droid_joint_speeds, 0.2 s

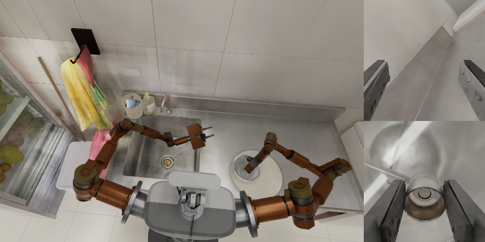R joints 139 -42 -128 -120 79 106 25, 308 -387 439, 0 1 -100, 70 -71 0, 23. L joints 17 84 27 -68 82 54 -130, 504 -124 518, 34 -93 15, -66 -35 -67, 45. Camera -187 35 1641, 56 3 -83, 9 -100 2

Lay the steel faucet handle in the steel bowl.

[-0.20, -0.04, -0.15, 0.10, -0.27, -0.24, -0.13, 1.00, 0.00, 0.00, 0.00, 0.00, 0.00, 0.00, 0.00, 0.48]
